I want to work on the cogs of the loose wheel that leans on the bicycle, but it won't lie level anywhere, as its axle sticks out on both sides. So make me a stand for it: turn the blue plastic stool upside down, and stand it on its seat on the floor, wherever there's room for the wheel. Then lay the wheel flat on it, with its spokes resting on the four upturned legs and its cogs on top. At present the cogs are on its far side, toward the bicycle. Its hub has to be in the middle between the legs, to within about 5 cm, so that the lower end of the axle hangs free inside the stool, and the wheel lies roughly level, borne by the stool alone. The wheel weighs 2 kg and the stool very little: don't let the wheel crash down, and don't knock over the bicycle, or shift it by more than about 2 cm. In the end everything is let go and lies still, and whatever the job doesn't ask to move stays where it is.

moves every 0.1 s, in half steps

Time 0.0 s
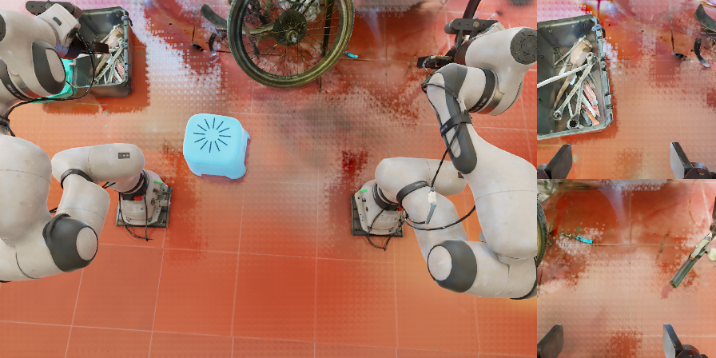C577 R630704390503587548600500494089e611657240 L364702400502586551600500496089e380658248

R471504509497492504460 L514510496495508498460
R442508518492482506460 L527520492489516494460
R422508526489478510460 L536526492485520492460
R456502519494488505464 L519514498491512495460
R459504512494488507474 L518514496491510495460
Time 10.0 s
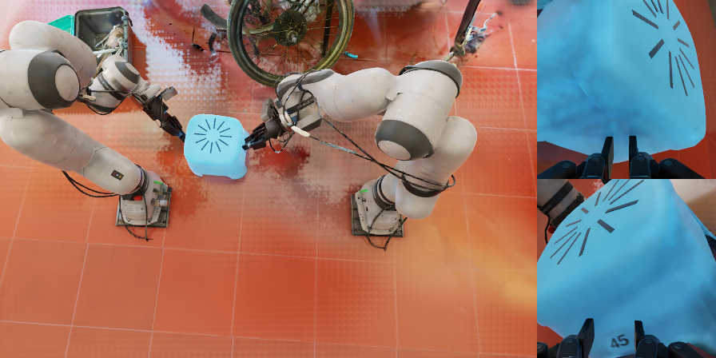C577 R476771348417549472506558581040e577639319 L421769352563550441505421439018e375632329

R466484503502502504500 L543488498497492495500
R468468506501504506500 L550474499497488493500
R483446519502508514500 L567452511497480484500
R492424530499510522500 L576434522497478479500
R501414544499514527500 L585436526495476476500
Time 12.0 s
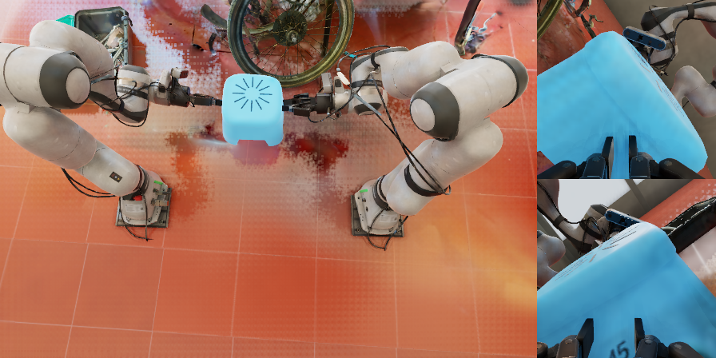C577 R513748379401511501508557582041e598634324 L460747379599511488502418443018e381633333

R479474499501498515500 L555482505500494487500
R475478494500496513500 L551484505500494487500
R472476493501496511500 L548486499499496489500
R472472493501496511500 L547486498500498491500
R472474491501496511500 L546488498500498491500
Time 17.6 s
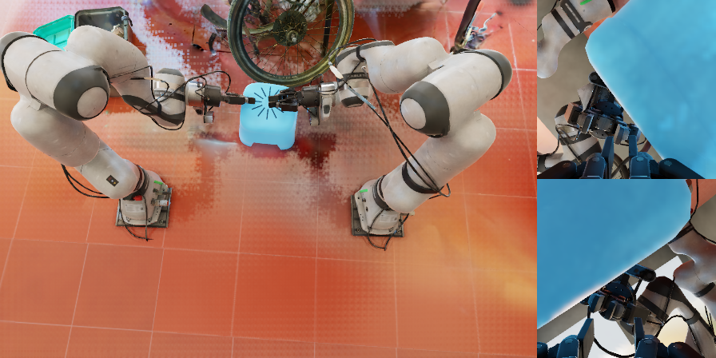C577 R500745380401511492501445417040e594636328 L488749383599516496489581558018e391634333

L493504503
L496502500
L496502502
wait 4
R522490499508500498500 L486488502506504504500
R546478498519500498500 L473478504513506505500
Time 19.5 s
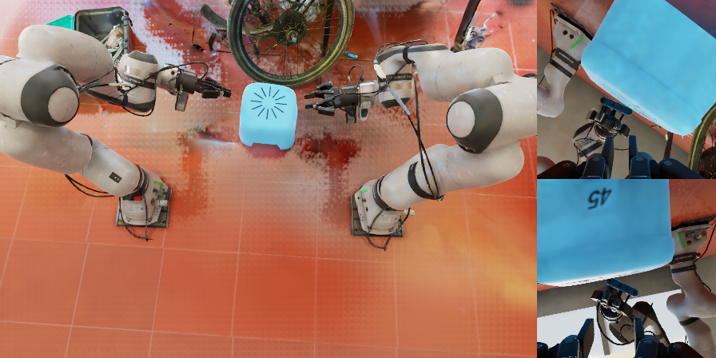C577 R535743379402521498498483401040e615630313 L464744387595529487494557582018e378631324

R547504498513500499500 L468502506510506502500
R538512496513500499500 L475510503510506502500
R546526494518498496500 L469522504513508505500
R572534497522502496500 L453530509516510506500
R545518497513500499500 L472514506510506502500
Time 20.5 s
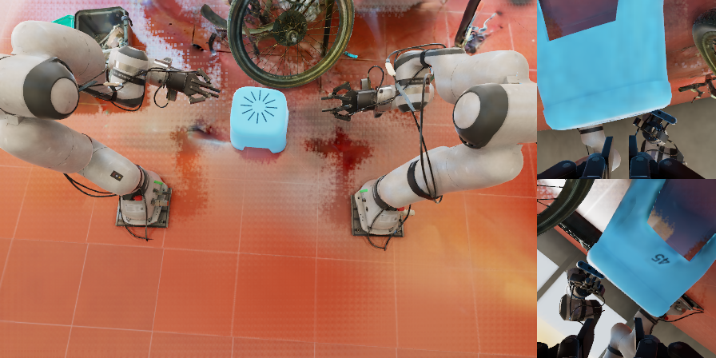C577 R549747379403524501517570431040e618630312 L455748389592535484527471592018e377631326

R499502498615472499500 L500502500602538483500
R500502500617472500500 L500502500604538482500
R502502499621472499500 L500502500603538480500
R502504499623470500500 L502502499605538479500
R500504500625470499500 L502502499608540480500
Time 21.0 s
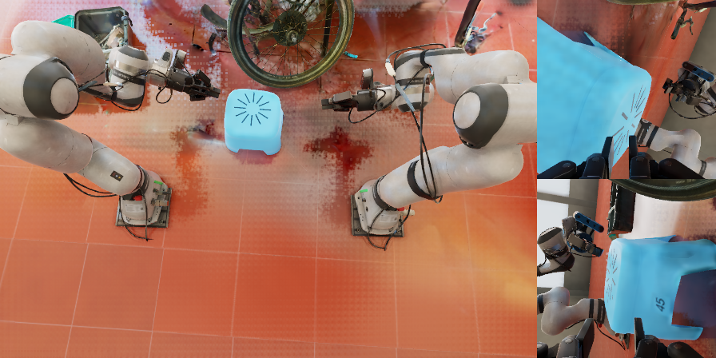C577 R549747379403524501523595521040e618630313 L455748389592534484537410522018e377631326

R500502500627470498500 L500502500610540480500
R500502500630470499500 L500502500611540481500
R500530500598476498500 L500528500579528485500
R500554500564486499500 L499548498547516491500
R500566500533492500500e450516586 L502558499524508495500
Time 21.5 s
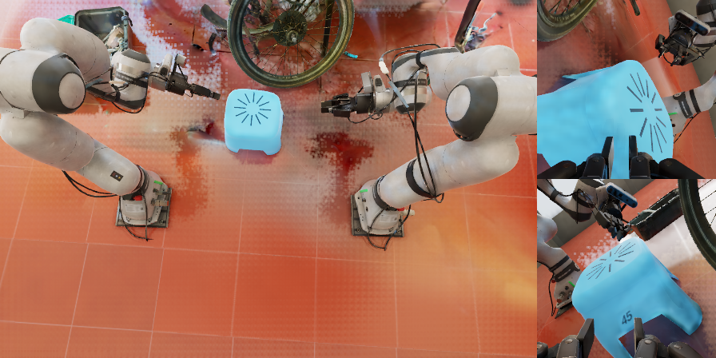C577 R549754378403524501514553584040e615631318 L454754388592535484524415453018e379632330

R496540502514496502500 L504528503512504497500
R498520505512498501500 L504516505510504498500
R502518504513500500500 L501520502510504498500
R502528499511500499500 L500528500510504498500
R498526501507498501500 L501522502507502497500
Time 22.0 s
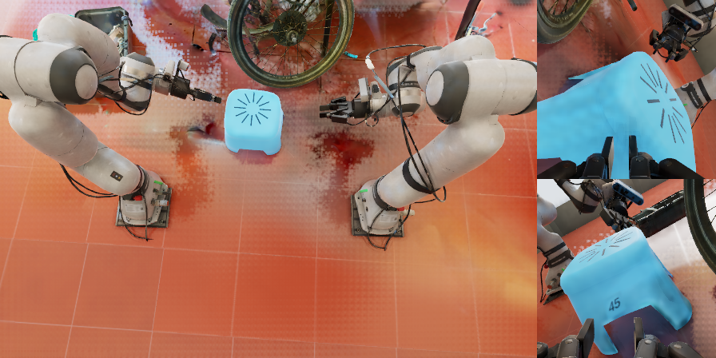C577 R549761378403524501512544589040e608634329 L455760388592534484520420444018e383634337

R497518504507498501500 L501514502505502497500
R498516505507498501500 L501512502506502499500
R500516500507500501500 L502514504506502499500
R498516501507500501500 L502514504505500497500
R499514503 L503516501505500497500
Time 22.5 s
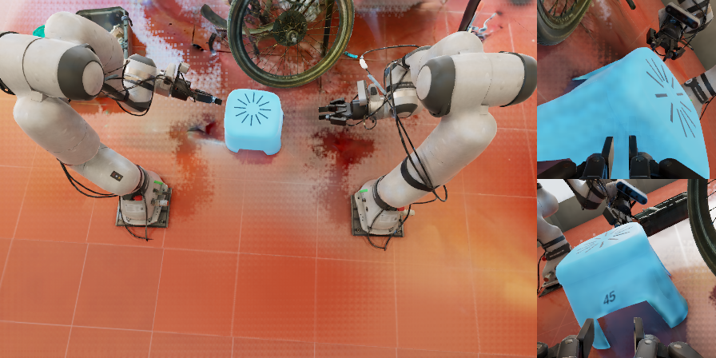C577 R549765378403524501511539591040e605636334 L455764388593534484518422440018e385636340

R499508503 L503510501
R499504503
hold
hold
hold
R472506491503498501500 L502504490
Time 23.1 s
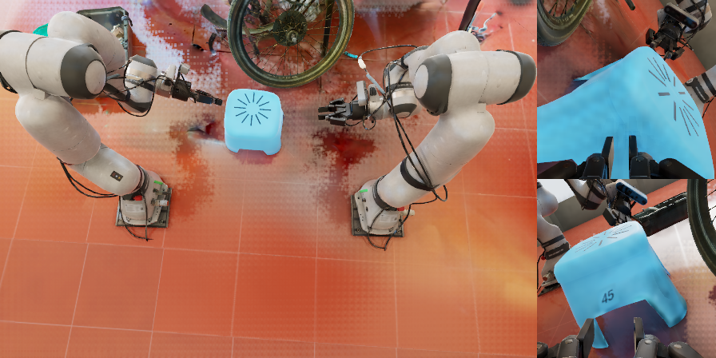C577 R549765378403523501511538592040e604637335 L455764388593534484518423439018e386636341

R443512482 L501508479
R433516480 L501510478
R436516486499498498500 L500510480500498500500
R438510491 L501508479
R438510491 L501510478501498502500
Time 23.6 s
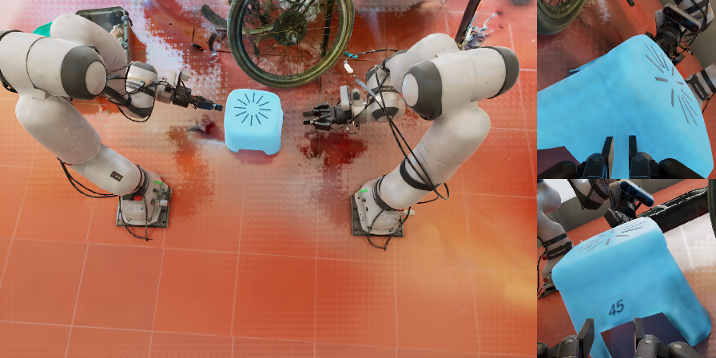C577 R533768374403523499508538592040e598638336 L455767383593534485518422440018e386636341

R435512493501498497500 L503508479
R435508497 L503508479501496502500
R437508498500498500500 L503508479
R446508497 L500508482
R460506503 L501504488502498499500
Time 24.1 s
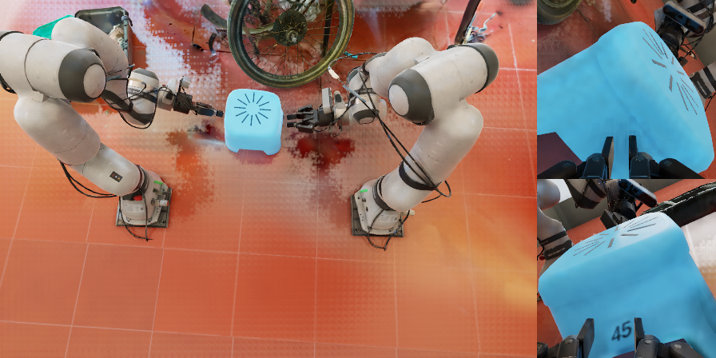C577 R518770373403523498507538592040e591640336 L455769378593534487520423440018e386636340

R476502505 L501502493
R481502502 L503502492
R481502502499498498500 L505500496
R481502502 L507500497
R483502501 L510500498
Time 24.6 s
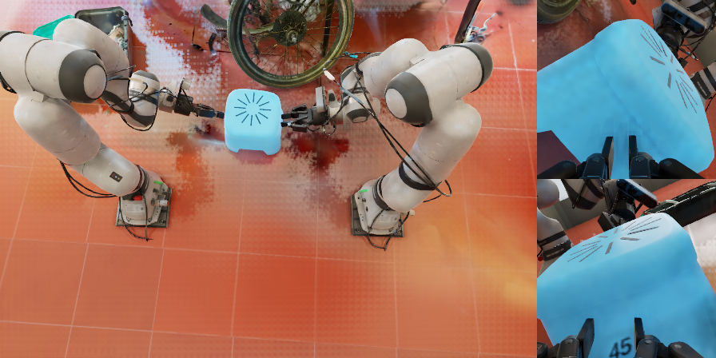C577 R513770373403524496506538592040e589641336 L456769377593534487520423440018e387636339

R490502502 L513500499
R490502502 L511500499
R487502501 L511500499
R486502502 L511500499
R482500500 L515500499
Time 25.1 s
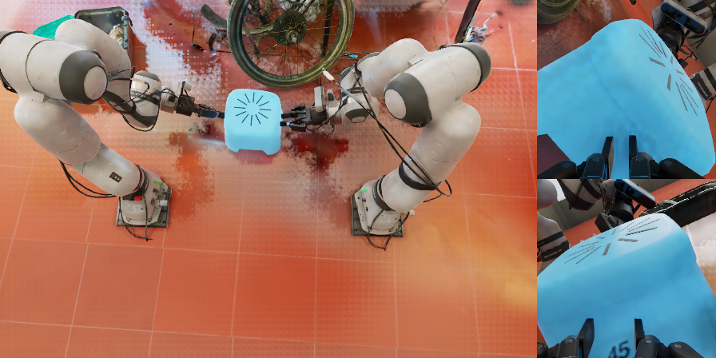C577 R512770373403524497507538592040e588641336 L458769377593534488520423440018e387636339

R478500499 L520500500
R475500498 L523500498
R471500498 L528500498
R471500498 L528500498
R471500496 L527500496
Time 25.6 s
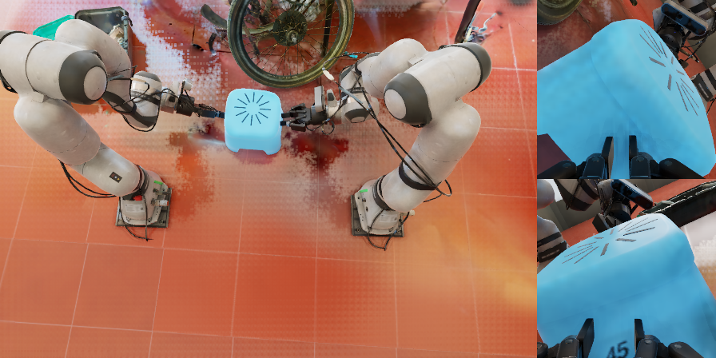C577 R512770374403524498508538592040e589640335 L458769377593534488521423440018e387635339

R471500496 L527500496
R471500496 L527500496
R471500496 L527500496
R471500496 L527500496
R471500496 L527500496
R471500496 L527500496
R472484498500498504500 L527486496500498496500
R473470499502498508500 L530472497499496489500
R481440502501498513500 L539442497499494483500
R488412503502496519500 L543418502498494477500
R505390515499496522500 L561402507500492471500
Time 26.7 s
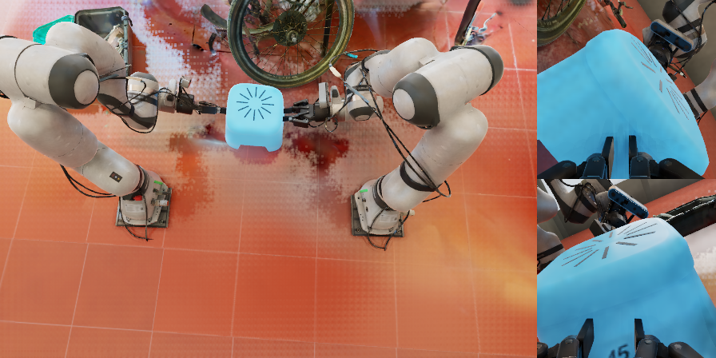C577 R514764376402521501508538592040e592638333 L462758379597523494515421441018e384634335

R500500500500500500500 L500500500500500500500
R500500500500500500500 L500500500500500500500
R496480506 L497492504
R512504501 L520468504500498491500
R503500496 L501506497
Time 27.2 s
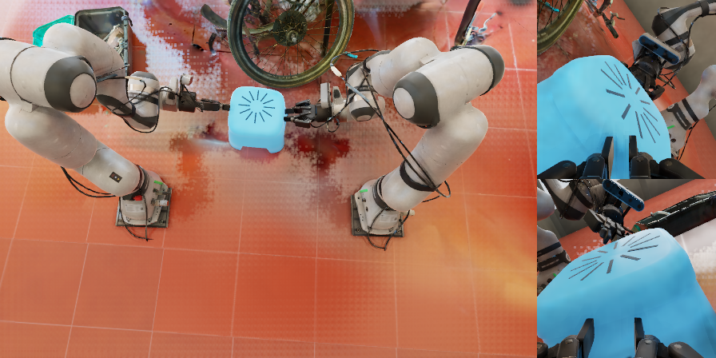C577 R516765376402521501509538592040e592638333 L464756379598520495513420441018e384633333

R499500498
hold
hold
R516502497 L483506501501502502500
R533504495 L464510504502502504500
R533512495 L466534503501508511500
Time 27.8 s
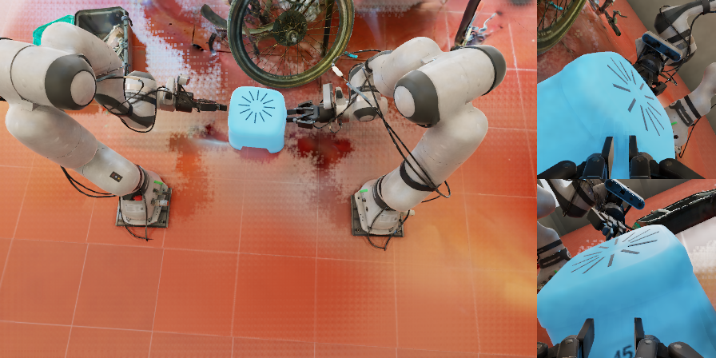C577 R519766376402522501509538592040e593639334 L460758379597522494515421441018e383633335

R517516494500498500500 L483552501501510515500
R499516494 L501544502500508513500
R494514496 L505534502500506509500
R493510499499498498500 L503528501500506509500
R492512497 L504536500499508512500
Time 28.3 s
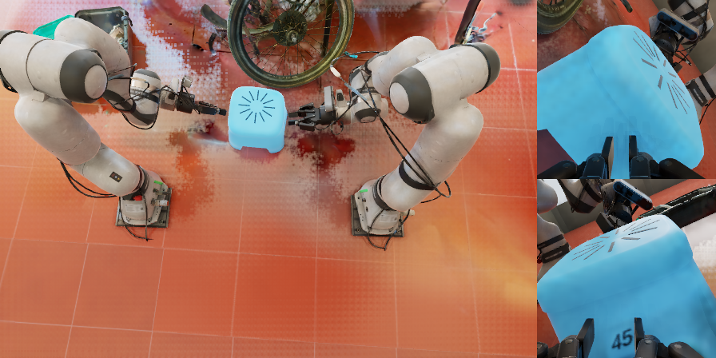C577 R520769374403522499508538592040e591640337 L459768380594532488519422440018e387636340

R494508501 L505522502499504507500
R492506502 L508510498500502504500
R488504503 L510506498
R486502502 L514504498
R486502502 L513502500
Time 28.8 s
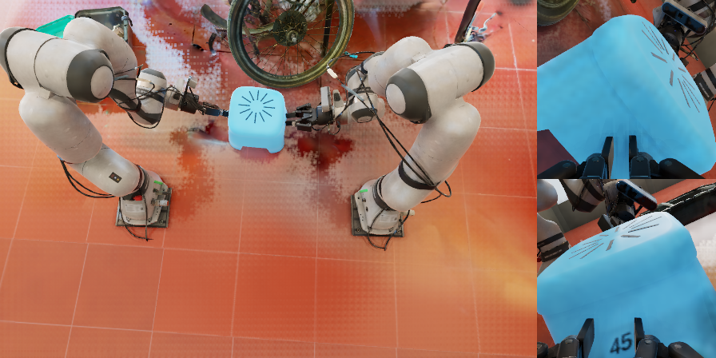C577 R517770374403523498507538592040e590641337 L461770379593534486519423440018e390637342

R490502502 L511502499
R488502503 L511502499
R487502501 L513502499
R486500502 L515502499
R483500501 L519502498
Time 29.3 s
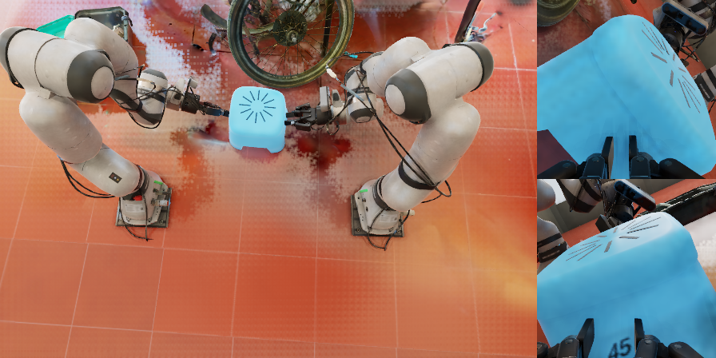C577 R516770375403523499508538592040e589641337 L462770379593534486520423440018e390637341

R478500499 L522502499
R478500499 L522502499
R478500499 L521502497
R479500497 L521502497
R479500497 L521502497
R479500497 L521502497
R479500497 L521502497
R479500497 L521502497
R479500497 L521502497
R479490499501498502500 L522492496501500497500
R478480499501498506500 L525482497499498494500
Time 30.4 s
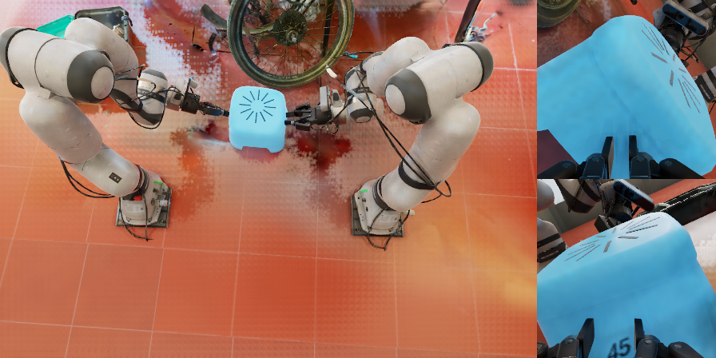C577 R517770375403523500509538592040e590641337 L462770380593534487520423440018e390637341

R477458502501498511500 L531460496499496487500
R473438504502498514500 L536440496499496483500
R485410505501496517500e536474463 L541416498500492476500e478482462
R489384514501496522500 L555394501499488470500
R497392517500494524500 L565412498498490472500
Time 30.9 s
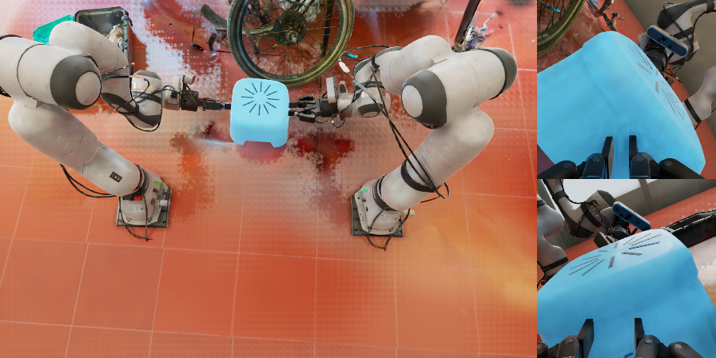C577 R519755380401513501506537593041e597637332 L466756381598519496513420441018e385634335

R501414517500492524500 L574420503499490470500
R497436508499490522500 L564434499500490471500
R490452502500490518500 L550448494501494478500
R478476490478490510500 L533468491480498485500
R474488483456492505500 L525476497460502490500
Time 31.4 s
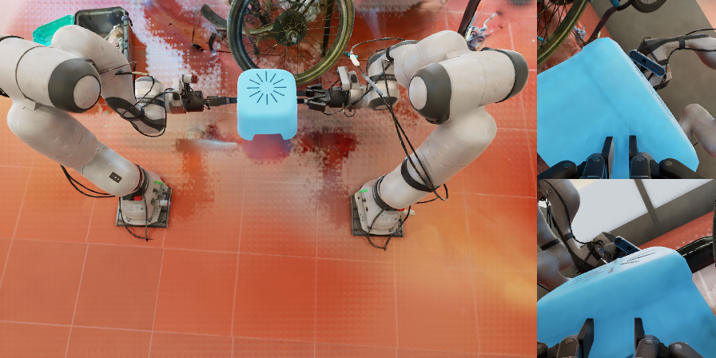C577 R525745385400501500500548588041e601636333 L472746382600503505505413451018e386634334

R471492485429492500500 L521484497430502493500
R472488487410494500500 L521486497409502494500
R473488489403494501500 L522484496402502493500
R473486489402496502500 L524484495402504493500
R471486489402496502500 L524484495404504492500
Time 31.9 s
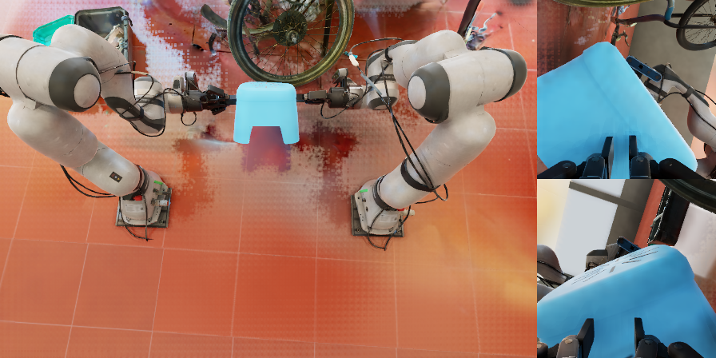C577 R525745384400501499501598522041e601637333 L471746382600502505501406534018e386634335

R471486489403496501500 L526486494404502494500
R472486491403496501500 L526490494403502495500
R472486493402496502500 L528490494403502495500
R474484492402496502500 L523488493403502495500
R474484492402496502500 L523488493403502495500
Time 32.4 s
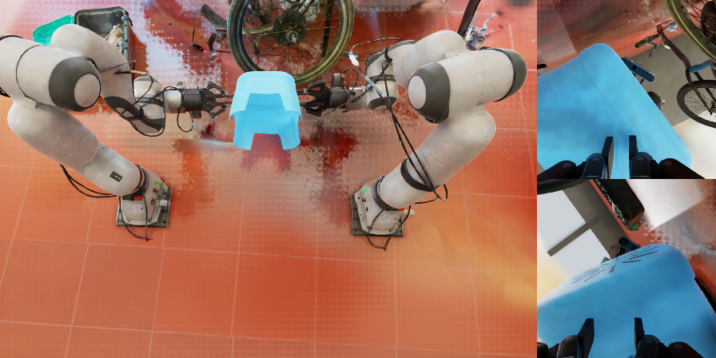C577 R525746384400501499502576435041e601637333 L471746382600503505496470595018e385634335

R475486494402496502500 L525488493402504493500
R474486497403498501500 L525488493404504494500
R474486497403498501500 L525490493403504495500
R474488497402498499500 L527492492403502495500
R474488497402498499500 L528490489403502495500
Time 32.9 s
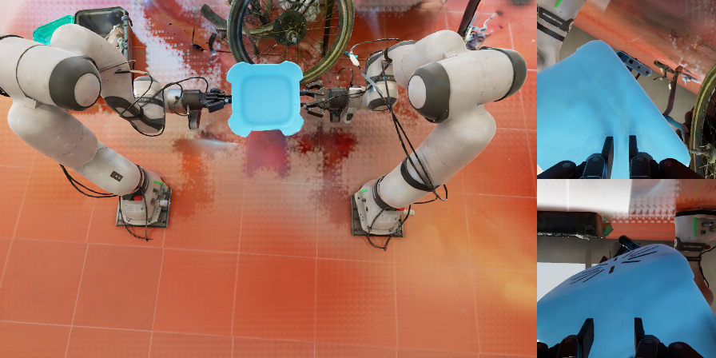C577 R524745383400501498502494400041e601637334 L471746383600502506494558581018e386634335

R475486498402498499500 L530490488403504495500
R487504501446496492500 L540506490445506506500
R500522504488490484500 L550522494488508517500
R514542507502486477500 L564540494500510524500
R519546511502484475500 L568544495498508525500
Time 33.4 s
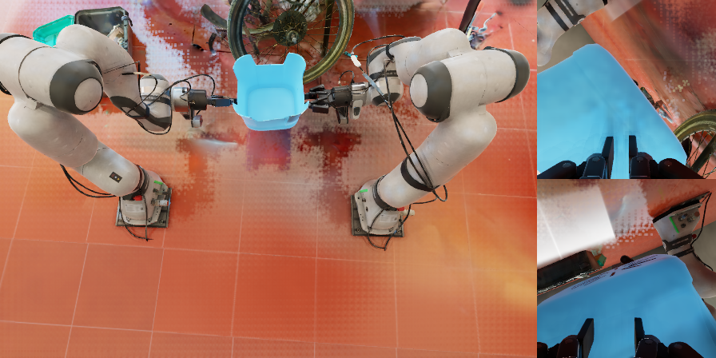C577 R530753384401514492502463407041e602637334 L476753383599516503485580558018e388634335

R511540508500488480500 L563538497498506519500
R506540508500488480500e499508516 L561540498498506519500
R503544507500488480500e497508517 L560544496497508521500
R502544510500488480500 L563544497497506521500
R498546510500488480500 L562540500498506519500
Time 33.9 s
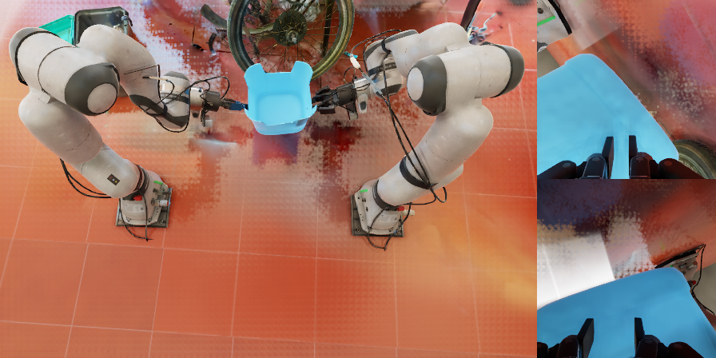C577 R539767386408535483503462407041e601639338 L483768385593537500469576557018e395637338

R492546506500488480500 L557540495499506516500
R486542507500490482500 L556538498499506516500
R476518505499494494500 L553514495497504508500e518514516
R472514502497498499500 L550504494e514512516
R469512504498498501500 L548502495498504496500
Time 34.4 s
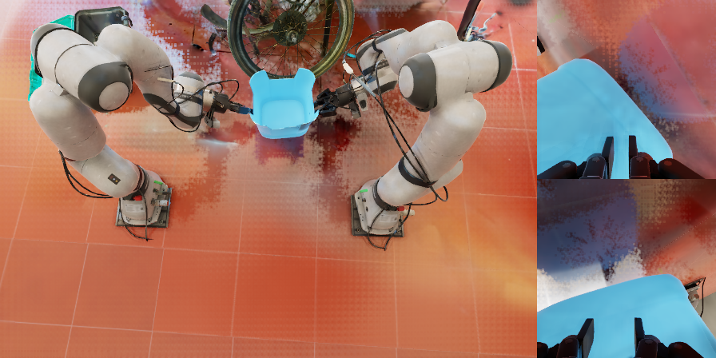C577 R543778386415547477504462407041e599642342 L486779386587550499460572557017e401640342

R467514505 L549508492500504496500
R467508505 L549504492
R464500504499500503500 L549492492499504494500
R462498504 L549490492499504494500
R460500503 L548492493498504492500
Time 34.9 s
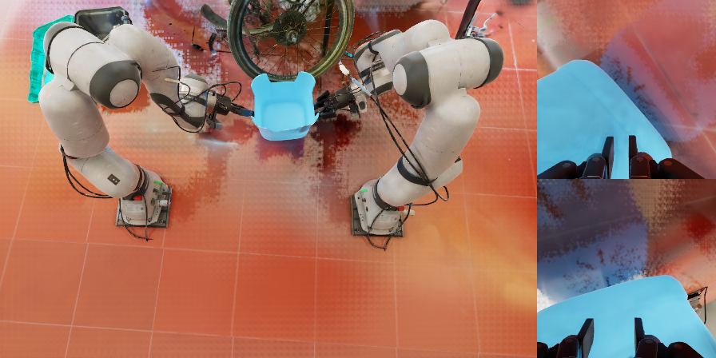C577 R544783386416549476505463407041e597644346 L487785386586552498459571558017e404644346

R458502504499502507500 L549494490498504492500
R458500504499502507500 L549492490498502492500
R459492506499502507500 L548484493498502492500
R459484506499500507500 L549478490500504491500
R458482504497502508500 L549474490500504491500
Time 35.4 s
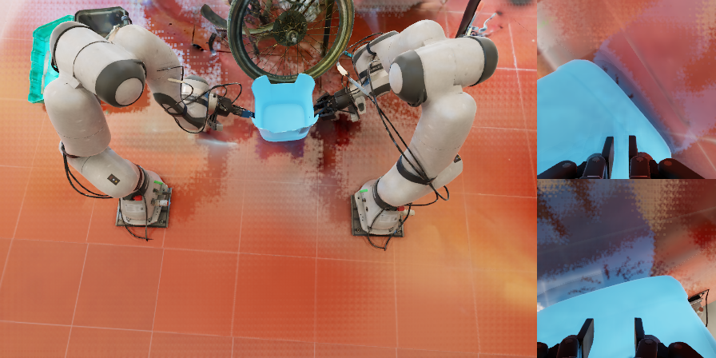C577 R544785387416549476504463407041e596646348 L487787386586552498458571557017e405645348

R458482504497502508500 L549476490498504492500
R500500500500500500500 L500500500500500500500
hold
R502500499 L500500500
hold
